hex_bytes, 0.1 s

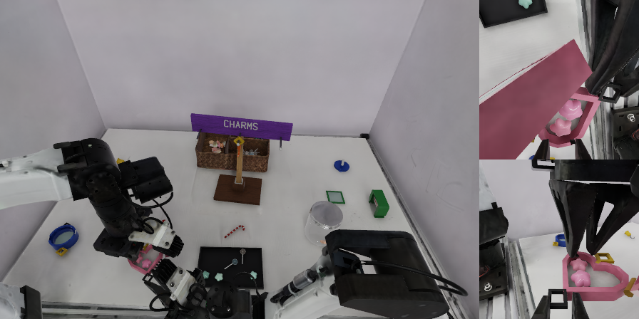R -163 550 243, -90 4 43, 43 -4 90, 16. L -207 522 295, 1 100 0, -22 0 -98, 20. Camera 691, 1 67 75, 100 -2 0

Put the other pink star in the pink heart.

800800800800800800F627578138008138187D9CB6
